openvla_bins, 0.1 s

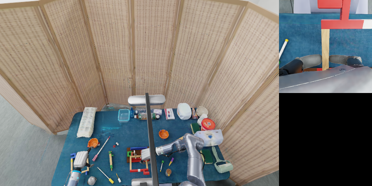R 55 548 1098, 1 94 33, -100 3 -5, 12, tips -9 102 111, -23 122 132, -28 81 85, -45 83 78, -63 85 73. L -341 461 1022, 52 24 82, -12 -93 35, 103, tips 0 66 144, 9 159 146, 16 84 79, 34 90 74, 51 88 66. Camera 1247, 0 -69 -72

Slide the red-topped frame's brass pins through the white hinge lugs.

130 128 128 128 128 128 0 128 128 128 128 128 128 128 128 128 128 128 128 128 128 128 128 128 128 128 128 128 255 128 128 128 128 128 128 128 128 128 128 128 128 128 128 128
